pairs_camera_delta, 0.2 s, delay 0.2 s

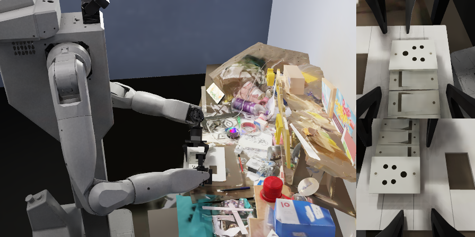R 99 263 1900, 5 16 99, 100 3 -5, 31. L 80 195 1976, -5 99 -15, -100 -4 6, 75. Base. Camera 1307, 0 -83 -56

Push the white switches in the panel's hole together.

R: position x=+0 y=+8 z=+1 rotation rx=-1.5 ry=+0.6 rz=+0.9 grip=-1 | L: position x=-1 y=+5 z=-3 rotation rx=-1.3 ry=-0.3 rz=+0.1 grip=+1 | base forward=+0 left=+0 turn_left=+0.0
